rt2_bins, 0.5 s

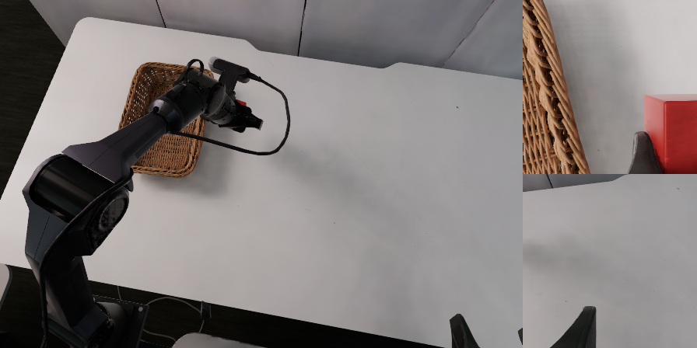R 105 -303 282, 85 11 -51, 3 -99 -16, 99. L 455 159 113, 32 -7 -95, -21 -98 0, 49. Camera 86 25 833, 33 6 -94, 18 -98 0

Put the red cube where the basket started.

0 128 128 128 128 128 128 0 134 86 110 129 127 130 167
